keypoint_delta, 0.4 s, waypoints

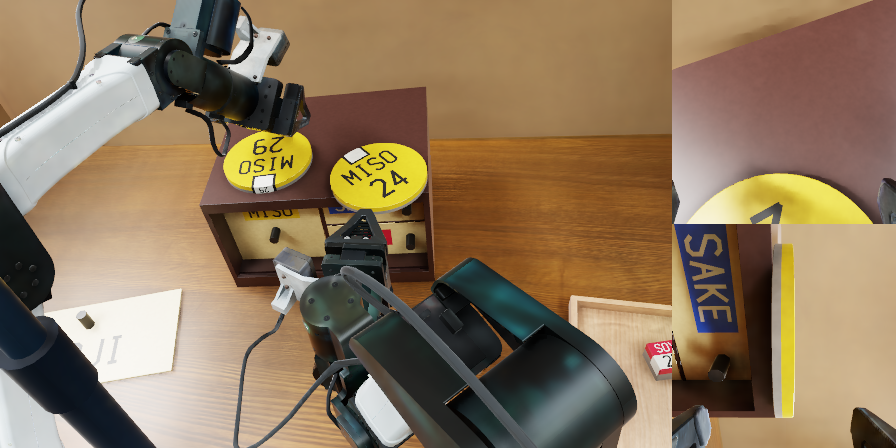R -45 509 479, 18 0 98, 1 -100 0, 59. L -161 459 687, 32 73 61, 89 -1 -46, 87. Camera 700, -12 71 70, 99 16 0

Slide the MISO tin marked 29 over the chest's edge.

R500500500500496500500505500 L508519515505500497497500501
